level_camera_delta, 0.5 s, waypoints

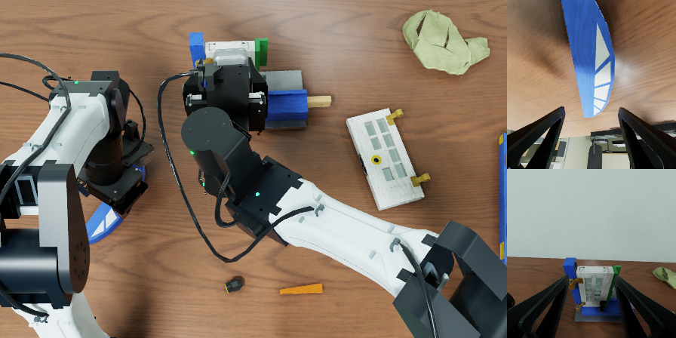R -39 645 388, -4 17 99, 100 1 4, 61. L -247 849 253, -18 95 -27, 85 1 -52, 71. Camera 901, 0 94 34, 100 0 0

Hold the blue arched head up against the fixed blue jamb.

R500500500500500500499 L498508491497499500499
